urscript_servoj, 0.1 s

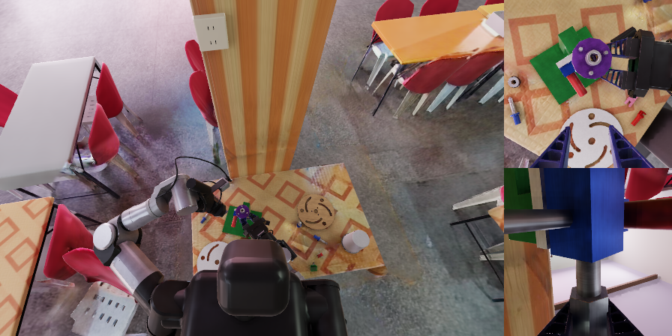R joints 5 -16 34 -105 -104 4 -9, 380 35 219, 78 60 -17, -61 79 1, 27. L joints -71 69 -36 -120 96 87 63, 348 106 388, 16 -36 -92, -69 -71 16, 35. Camera 37 -32 1314, 48 2 -88, 0 -100 -2
servoj([0.0853, -0.2722, 0.5986, -1.8269, -1.8209, 0.0634, -0.1647]) # right
rq_move(189) # right
servoj([-1.2357, 1.2002, -0.6341, -2.0896, 1.6735, 1.5111, 1.1037]) # left
rq_move(169) # left

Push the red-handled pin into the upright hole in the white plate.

servoj([0.1049, -0.2351, 0.5636, -1.8066, -1.8216, 0.1108, -0.1987]) # right
rq_move(255) # right
rq_move(166) # left
